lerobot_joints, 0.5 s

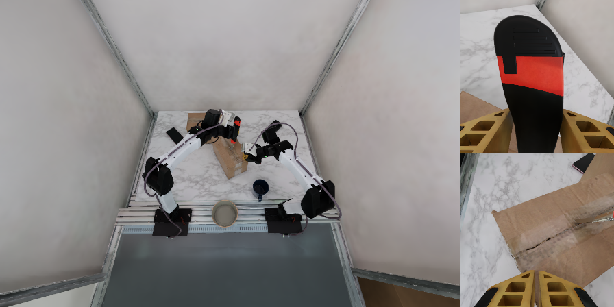R joints 23 79 65 -46 -40 -58, 262 -87 202, 13 73 -67, 99 -5 13, 2. L joints -33 102 91 -22 23 -15, 395 -38 262, 42 -75 -51, -63 -65 44, 37. Camera -157 1 984, 49 -1 -87, -1 -100 1
{"right_j1.pos": 22.6, "right_j2.pos": 79.1, "right_j3.pos": 65.2, "right_j4.pos": -46.2, "right_j5.pos": -39.6, "right_j6.pos": -57.9, "right_grip.pos": 2, "left_j1.pos": -32.7, "left_j2.pos": 102.5, "left_j3.pos": 91.0, "left_j4.pos": -22.3, "left_j5.pos": 22.9, "left_j6.pos": -15.0, "left_grip.pos": 40}

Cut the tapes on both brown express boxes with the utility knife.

{"right_j1.pos": 22.6, "right_j2.pos": 79.1, "right_j3.pos": 65.2, "right_j4.pos": -46.2, "right_j5.pos": -39.6, "right_j6.pos": -57.9, "right_grip.pos": 0, "left_j1.pos": -33.0, "left_j2.pos": 102.4, "left_j3.pos": 92.3, "left_j4.pos": -19.2, "left_j5.pos": 21.7, "left_j6.pos": -15.3, "left_grip.pos": 0}
